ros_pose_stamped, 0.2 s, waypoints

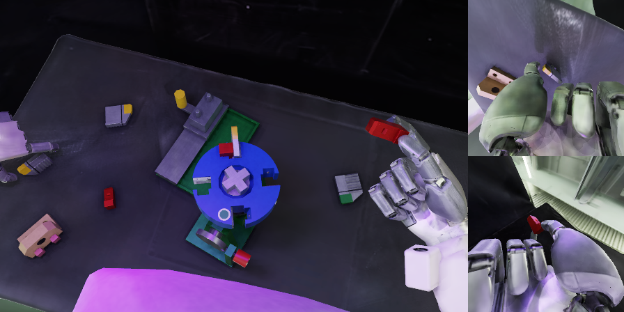R 441 -140 363, 23 73 65, -70 -34 63, 19, tips -42 -80 197, -39 -106 197, -21 -75 99, -2 -79 92, 15 -87 82. L 393 490 51, 14 21 -97, 85 -53 1, 78, tips -59 55 200, -59 146 200, -20 75 102, 0 77 96, 19 83 84. Camera 187 3 796, 38 9 -92, 24 -97 0
right_pose: {position: {x: 0.4411, y: -0.1404, z: 0.3631}, orientation: {x: -0.062, y: 0.415, z: 0.815, w: 0.399}}
right_gripper: {position: 0.0195}
right_thumb: {thumb_x: -0.0424, thumb_y: -0.0795, thumb_z: 0.1970}
right_index: {index_x: -0.0395, index_y: -0.1060, index_z: 0.1975}
right_middle: {middle_x: -0.0210, middle_y: -0.0753, middle_z: 0.0989}
right_ring: {ring_x: -0.0022, ring_y: -0.0788, ring_z: 0.0925}
right_little: {little_x: 0.0148, little_y: -0.0870, little_z: 0.0816}
left_pose: {position: {x: 0.3926, y: 0.4901, z: 0.0511}, orientation: {x: -0.867, y: -0.481, z: -0.114, w: 0.059}}
left_gripper: {position: 0.0779}
left_thumb: {thumb_x: -0.0586, thumb_y: 0.0546, thumb_z: 0.2002}
left_index: {index_x: -0.0587, index_y: 0.1461, index_z: 0.2002}
left_middle: {middle_x: -0.0197, middle_y: 0.0747, middle_z: 0.1020}
left_ring: {ring_x: 0.0004, ring_y: 0.0765, ring_z: 0.0956}
left_little: {little_x: 0.0187, little_y: 0.0831, little_z: 0.0844}

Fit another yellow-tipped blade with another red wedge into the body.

right_pose: {position: {x: 0.4411, y: -0.1401, z: 0.3632}, orientation: {x: -0.063, y: 0.416, z: 0.815, w: 0.399}}
right_gripper: {position: 0.0000}
right_thumb: {thumb_x: -0.0425, thumb_y: -0.0793, thumb_z: 0.1970}
right_index: {index_x: -0.0394, index_y: -0.1059, index_z: 0.1974}
right_little: {little_x: 0.0147, little_y: -0.0871, little_z: 0.0816}
left_pose: {position: {x: 0.3942, y: 0.4911, z: 0.0464}, orientation: {x: -0.870, y: -0.477, z: -0.113, w: 0.054}}
left_gripper: {position: 0.0794}
left_thumb: {thumb_x: -0.0585, thumb_y: 0.0549, thumb_z: 0.2002}
left_index: {index_x: -0.0584, index_y: 0.1454, index_z: 0.2003}
left_middle: {middle_x: -0.0198, middle_y: 0.0748, middle_z: 0.1019}
left_ring: {ring_x: 0.0003, ring_y: 0.0767, ring_z: 0.0955}
